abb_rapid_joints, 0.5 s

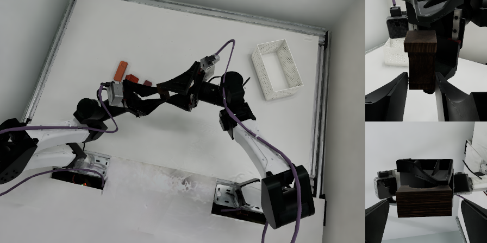R joints 29 80 46 26 -50 85, 241 15 285, 15 98 -10, -6 -10 -99, 86. L joints -36 71 16 77 25 -14, 233 38 270, 44 -84 33, -90 -44 8, 29. Camera -31 -84 998, 26 5 -96, 21 -98 0
T_ROB_R: MoveAbsJ [28.6,80.3,46.3,26.2,-50.5,85.5], vmax, fine, tool0;
T_ROB_R: g_MoveTo 85.9;
T_ROB_L: MoveAbsJ [-35.9,71.3,15.7,77.4,25.3,-13.6], vmax, fine, tool0;
T_ROB_L: g_MoveTo 29.2;

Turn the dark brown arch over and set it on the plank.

T_ROB_R: MoveAbsJ [28.6,81.0,47.1,27.0,-50.4,84.7], vmax, fine, tool0;
T_ROB_R: g_MoveTo 86.2;
T_ROB_L: MoveAbsJ [-35.9,71.3,15.9,77.4,25.3,-13.6], vmax, fine, tool0;
T_ROB_L: g_MoveTo 13.0;
